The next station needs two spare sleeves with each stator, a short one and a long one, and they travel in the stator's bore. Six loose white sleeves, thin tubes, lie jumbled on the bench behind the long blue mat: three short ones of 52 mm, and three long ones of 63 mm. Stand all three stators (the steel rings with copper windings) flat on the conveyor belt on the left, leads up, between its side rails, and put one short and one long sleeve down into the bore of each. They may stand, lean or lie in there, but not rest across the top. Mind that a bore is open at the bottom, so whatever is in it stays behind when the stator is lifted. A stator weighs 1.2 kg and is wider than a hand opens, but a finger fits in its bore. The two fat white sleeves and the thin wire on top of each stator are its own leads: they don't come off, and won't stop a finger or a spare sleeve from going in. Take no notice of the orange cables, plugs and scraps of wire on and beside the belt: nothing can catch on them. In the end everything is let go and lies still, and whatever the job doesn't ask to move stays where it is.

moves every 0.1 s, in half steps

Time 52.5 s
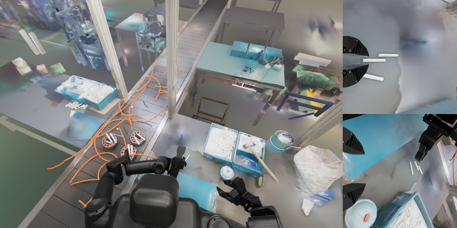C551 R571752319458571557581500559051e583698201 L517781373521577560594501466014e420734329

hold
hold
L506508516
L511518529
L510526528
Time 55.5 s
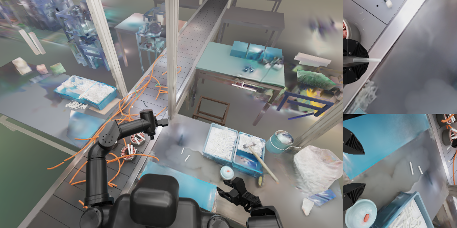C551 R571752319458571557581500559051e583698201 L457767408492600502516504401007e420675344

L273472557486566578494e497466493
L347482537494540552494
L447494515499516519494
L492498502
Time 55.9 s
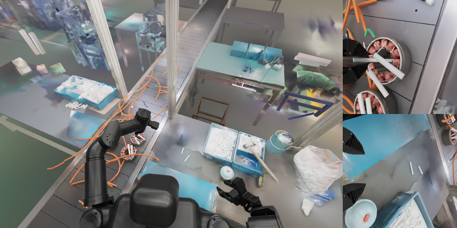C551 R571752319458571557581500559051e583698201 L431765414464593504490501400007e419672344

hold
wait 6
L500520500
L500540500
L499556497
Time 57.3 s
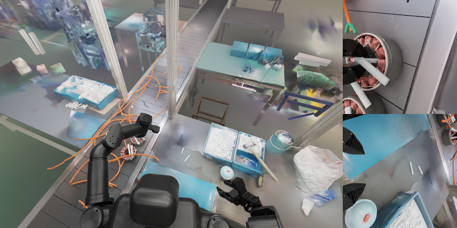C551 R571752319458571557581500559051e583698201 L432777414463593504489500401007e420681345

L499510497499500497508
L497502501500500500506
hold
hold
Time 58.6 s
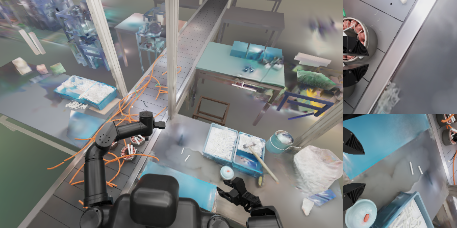C551 R571752319458571557581500559051e583698201 L455769402490600501518503402014e416680344

L634508426505464457500
L632504430509464458500
L632504430511464459500
L635510425512464457500
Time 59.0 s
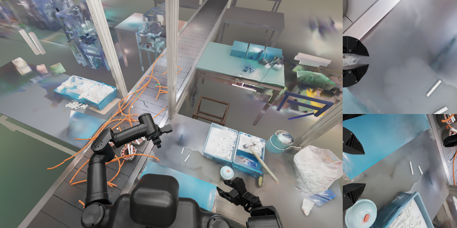C551 R571752319458571557581500559051e583698201 L478770391514599509540503408014e413696343

L640508428519456457500e489618473
L660518413525448452500e478634461
L674522403529440447500e479652445
L668532394530432448500e491668431
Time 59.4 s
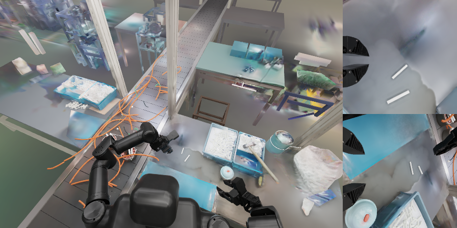C551 R571752319458571557581500559051e583698201 L501773384533590528556506417014e412711339

L657544386527430453500e514674418
L619548392517444463500e530644424
L587544404508470477500e536598440
L538520458504490491500
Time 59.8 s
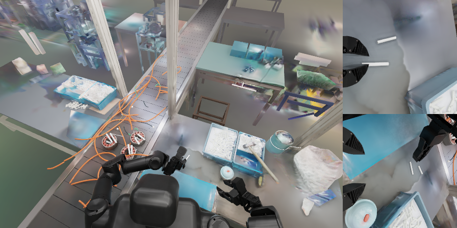C551 R571752319458571557581500559051e583698201 L521780369538577551579501439014e416734328

L512504486
hold
hold
L510506514
L519514525
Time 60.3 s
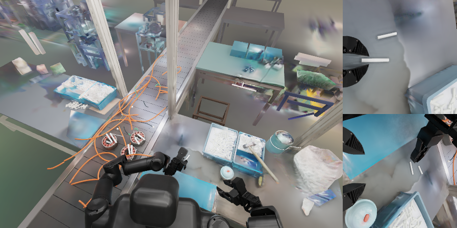C551 R571752319458571557581500559051e583698201 L523782369538577551580500439014e417735328

L518526524
L512532518
L504526508
L503516499
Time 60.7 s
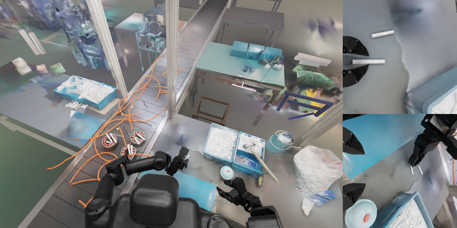C551 R571752319458571557581500559051e583698201 L525786373538577551580501440014e420735328

L502508497500500500486
L501506498500500500486
L501502498500500500491e500492507
L501502498500500500494e500492507
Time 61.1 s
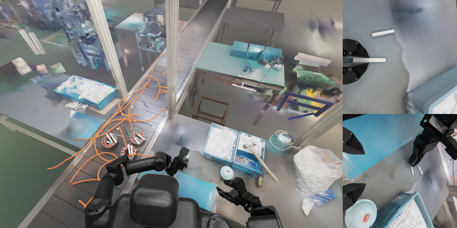C551 R571752319458571557581500559051e583698201 L525787373538577552580501440007e420735328

L499502497500500500494
L499502497500500500494
hold
hold
hold
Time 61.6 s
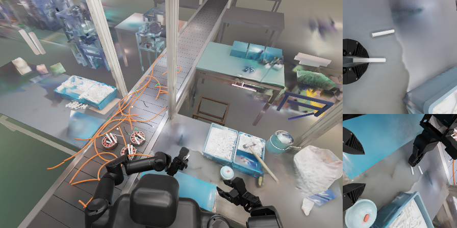C551 R571752319458571557581500559051e583698201 L525787373538576552580501440007e419734328

L498478499
L498454499
L467424509494506506494
L437412515487512513494
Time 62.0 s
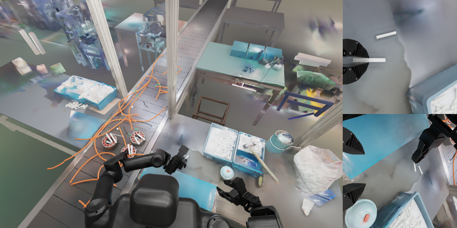C551 R571752319458571557581500559051e583698201 L520779370537581545577500437007e417729331

L402416531483516518494
L387432528479520520494
L372444532482520524494e443392534
L373448530480520525494e457386529
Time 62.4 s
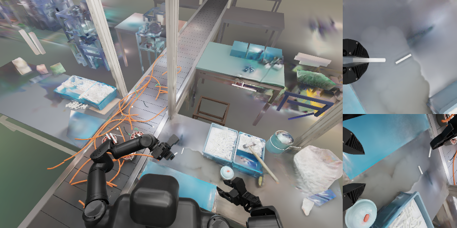C551 R571752319458571557581500559051e583698201 L497768372529593524566499425007e407711338

L371456531481520528494
L369464530483520529494
L367474526483520529494
L368480524484520530494e489378505
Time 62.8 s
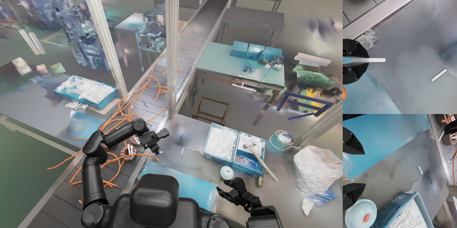C551 R571752319458571557581500559051e583698201 L471763375512599506553498415007e403694341

L364486526488520533494
L352488523487524537494e491368489
L330490523484528542494e491382482
L315488524483530547494e494384477
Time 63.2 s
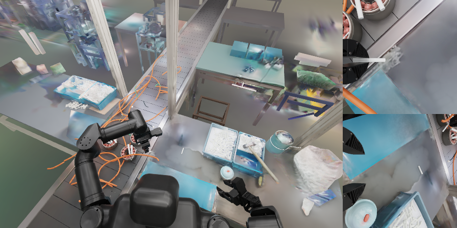C551 R571752319458571557581500559051e583698201 L452764378496600498543500410007e402676340

L304486522481532550494e499386473
L299484519483532551494e505396472
L330484513486528546494e508420477
L379486508492516533494
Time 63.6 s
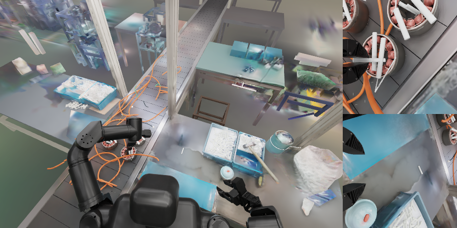C551 R571752319458571557581500559051e583698201 L421763381468594491527500404007e402662337

L455494506498508513494
L489496505
L504496505
L504496505
L504496505
L504498505
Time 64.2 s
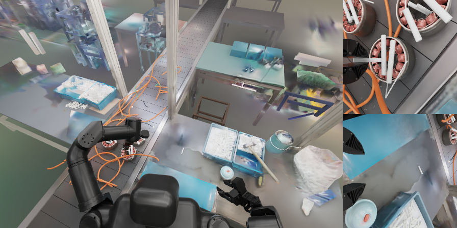C551 R571752319458571557581500559051e583698201 L417762381465593491525500403007e403660336

L503498502
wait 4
L499524502
L499548504
L498566499
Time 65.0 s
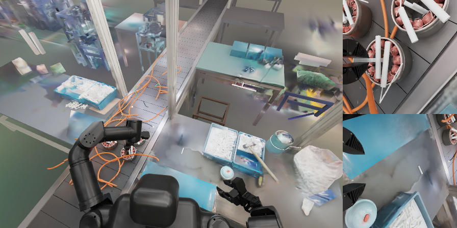C551 R571752319458571557581500559051e583698201 L417767382464593493524501403007e403663338

L499566497
L499554494
L499540494
L499522497498498499514e511504505
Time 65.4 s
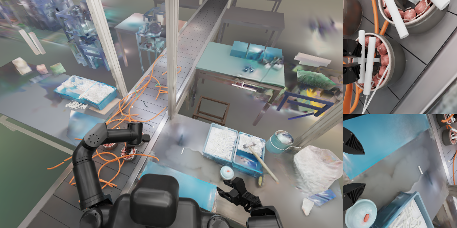C551 R571752319458571557581500559051e583698201 L418777382465593492524500403007e404670340

L501510498498498499508e512494503
L496500502500500500506
hold
hold
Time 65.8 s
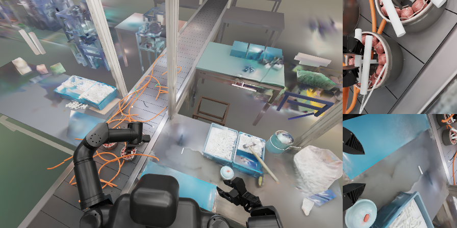C551 R571752319458571557581500559051e583698201 L418777382465593492524500403014e405668340

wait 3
L503476499
L504452501500498500500
L551450503506486487500
L594462501511474473500
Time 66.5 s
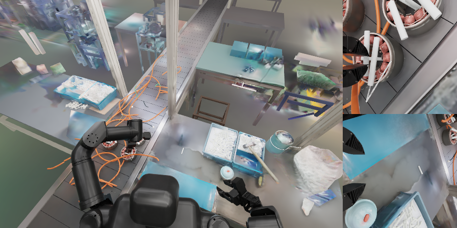C551 R571752319458571557581500559051e583698201 L424770381471595491531501405014e404666339

L629482502515468464500
L637498501516464462500e500538510
L644506498516462462500e506532509
L641504506520462463500
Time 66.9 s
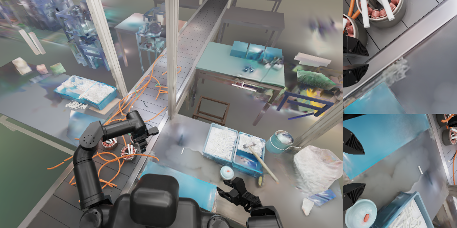C551 R571752319458571557581500559051e583698201 L451769382498600500554501416014e403672340

L643506502523462465500
L635508500524462468500
L634512494525464471500
L633516493526466472500
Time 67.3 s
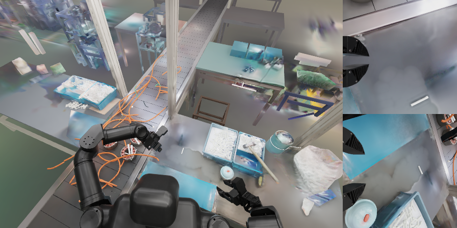C551 R571752319458571557581500559051e583698201 L479770384517596523576502435014e403679341

L633526486528466476500
L635534482530466477500
L633544479529470479500
L624548480528470480500
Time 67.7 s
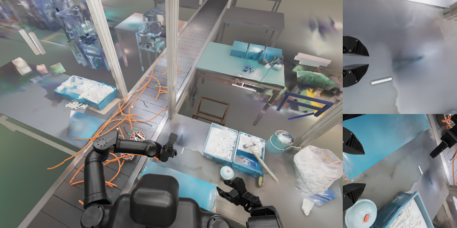C551 R571752319458571557581500559051e583698201 L505775385522583551591502458014e411693343

L597542481522476486500
L570538482514482493500
L532520495507490497500
L513510495
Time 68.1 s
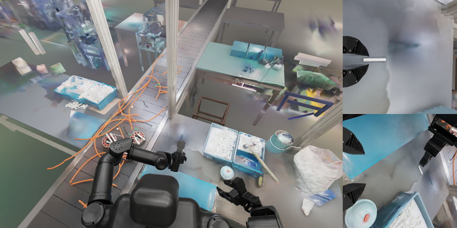C551 R571752319458571557581500559051e583698201 L517780382520577561595501467014e424704343

L499502504
hold
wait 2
L505510513
L510518528
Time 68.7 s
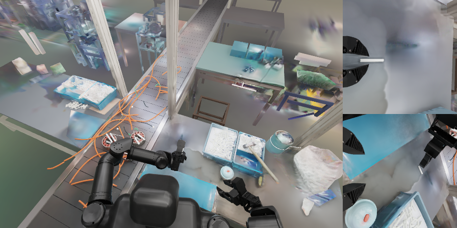C551 R571752319458571557581500559051e583698201 L518781385520577561595500468014e425705343

L509528526
L506536516
L504530505e506530492
L500518500e498528492
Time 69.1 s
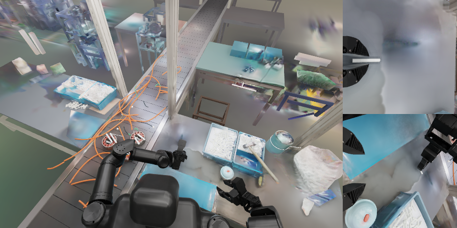C551 R571752319458571557581500559051e583698201 L519787388520577561595501467014e427708342

L499508497500498500486
L499502502500498500486
L500502500500500500491
L501502498500500500494
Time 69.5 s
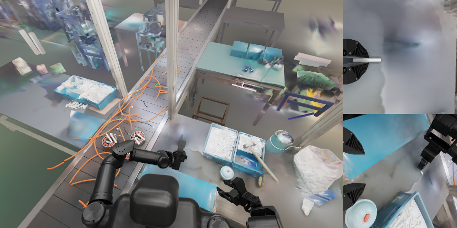C551 R571752319458571557581500559051e583698201 L519787388520577561595501468007e426709342

L499502497500500500494
L499502497500500500494
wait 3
L498476499
L497450498
L463422504489512505494
L427412504478524507494
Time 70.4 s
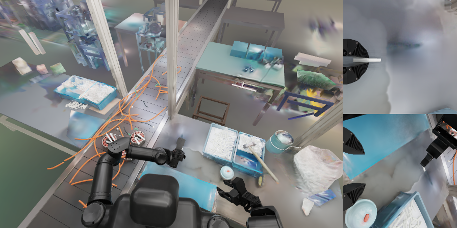C551 R571752319458571557581500559051e583698201 L513780385521582553592501462007e420703343

L392414514475530512494e396404500
L380432506471536514494
L370446506470536519494
L365448515473534523494
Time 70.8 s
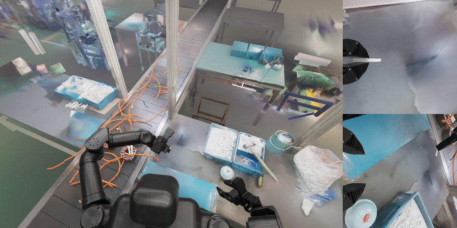C551 R571752319458571557581500559051e583698201 L489769383521594526578499438007e404686342

L362460511472534527494
L358468513475534529494
L361480510477534530494
L366484506479534532494
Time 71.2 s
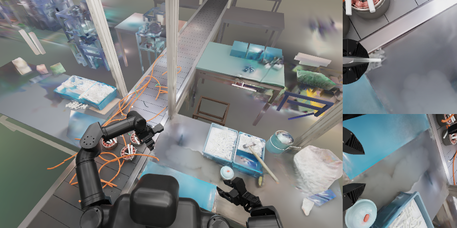C551 R571752319458571557581500559051e583698201 L459765383503600503559501419007e404676341

L369490501480536533494e506456494
L368494495479538534494e503432488
L349494495482542541494e503418481
L335492495481544545494e503420478
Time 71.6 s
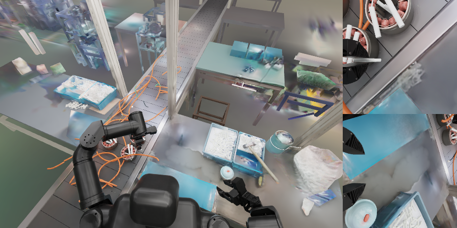C551 R571752319458571557581500559051e583698201 L435766383481598492537500407007e405668340

L362492494489534538494
L406492497494522527494
L461494500498510511494
L489494502
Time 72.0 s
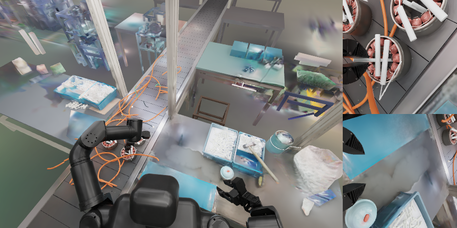C551 R571752319458571557581500559051e583698201 L418765382465593491525500403007e405661337

L502494504
L502496504
L502496504
L502496504
L502496504
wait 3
L500520500
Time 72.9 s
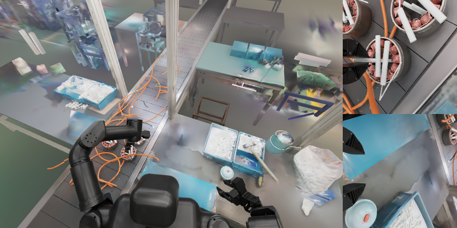C551 R571752319458571557581500559051e583698201 L419765382465593492524501403007e405661337

L500540500
L499554494
L498554496
L501544496
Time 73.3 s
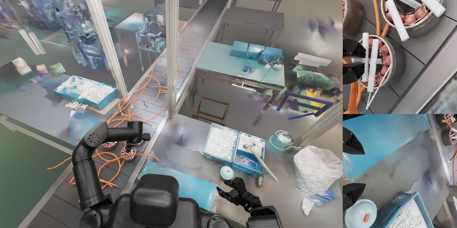C551 R571752319458571557581500559051e583698201 L418774382465593492525501403007e405667339

L502534497
L501520498499500502514e514504505
L501510498499500502508e515496503
L497502501500502500506
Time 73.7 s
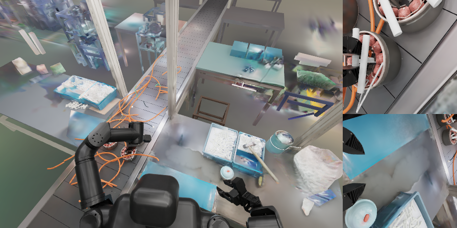C551 R571752319458571557581500559051e583698201 L419778382465593491525500403013e407669340

hold
hold
hold
hold
L500474500
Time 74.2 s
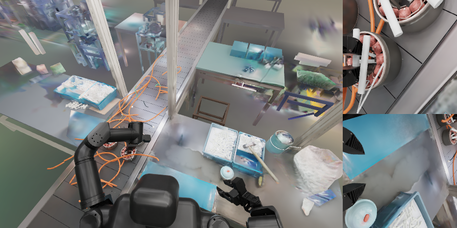C551 R571752319458571557581500559051e583698201 L419777382466593491524500403014e405667339

L500446500
L469420513505500489514
L438410521507498478514
L401416529510496463532
